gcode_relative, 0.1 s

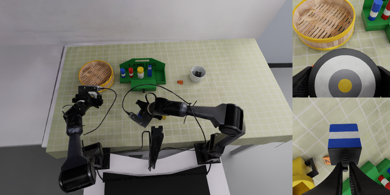R 182 37 156, 33 28 -90, 47 78 41, 7. L 268 304 186, 74 -8 -67, -12 -99 0, 76. Camera -196 48 991, 48 -2 -88, -5 -100 0

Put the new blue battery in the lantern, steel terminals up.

T1 G91 G1 X8.5 Y-23.3 Z3.1 A-6.5 B-3.5 C2.4 S0.0
T2 G91 G1 X0.0 Y0.0 Z0.0 A0.0 B0.0 C0.0 S34.8
